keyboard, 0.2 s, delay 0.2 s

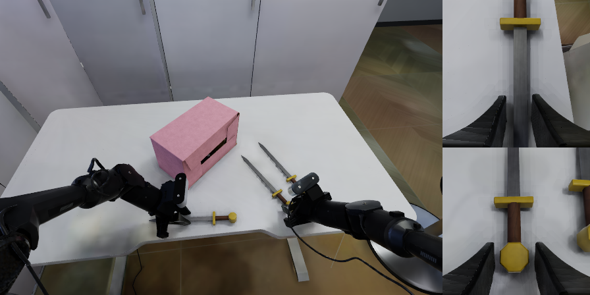R 193 584 293, -33 79 52, 85 0 53, 32. L -98 589 261, 53 85 1, 2 0 -100, 21. Camera 607, 0 76 65, 100 0 0

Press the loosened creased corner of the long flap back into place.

R> a21 r17 w18 i2 q7 l2 L> a7 r31 w17 i3 q2 l1 x1
